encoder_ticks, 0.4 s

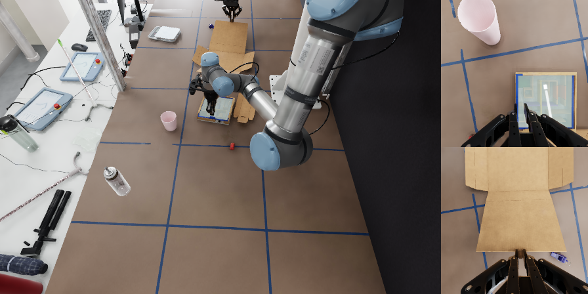R joints 51 -107 115 -66 123 -31, 355 -563 117, 0 -1 -100, 99 -15 0, 14. L joints -37 -117 -99 -94 -114 -52, 447 233 70, 0 0 -100, -19 -98 0, 20. Camera 372 1111 1020, 2 -57 -82, -100 -3 -1
2628,826,3360,1298,3443,1694,14,1627,717,919,982,747,1460,20

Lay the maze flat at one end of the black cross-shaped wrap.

2654,856,3339,1276,3457,1627,0,1627,717,919,982,747,1460,20
